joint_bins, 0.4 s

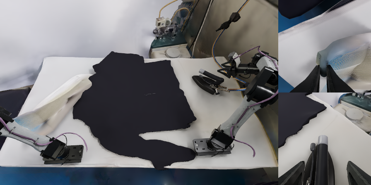R joints -36 120 98 -60 -57 -79, 427 -537 179, 56 63 -54, 74 -67 -1, 58. L joints 63 112 88 -69 1 0, 164 714 112, -1 -5 -100, 89 -45 1, 9. Camera -155 13 869, 53 -3 -85, -5 -100 1

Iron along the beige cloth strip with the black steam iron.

128 129 133 121 128 126 165 138 122 94 154 127 85 1
